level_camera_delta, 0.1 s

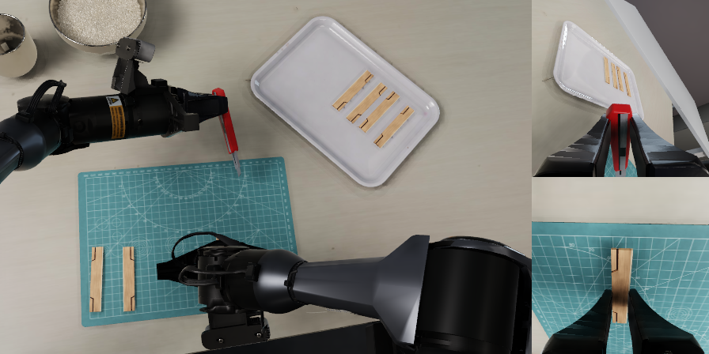R 28 822 163, 3 97 22, -100 5 -8, 13. L 7 740 366, 91 29 29, 40 -76 -51, 16. Camera 850, 10 94 33, 99 -10 0

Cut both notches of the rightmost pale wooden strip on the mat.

R555493508500485503487 L518503478501506499484
